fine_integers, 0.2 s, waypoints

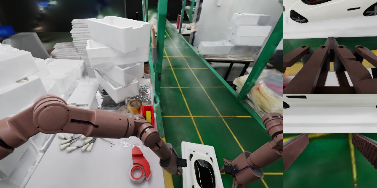R 284 -355 13, 3 18 -98, 98 -20 -1, 81. L 327 -172 35, 10 -44 -89, -96 20 -20, 0. Base. Camera 58 -2 675, 79 0 -61, 0 -100 0
28354,-35525,1336,-23400,-19000,-2012,8114,32745,-17241,3471,17674,-22720,6145,0,0,0,0

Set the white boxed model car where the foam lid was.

28487,-35487,2835,-23334,-18908,-2322,8128,32832,-17283,5073,17669,-22703,6219,0,0,1,8
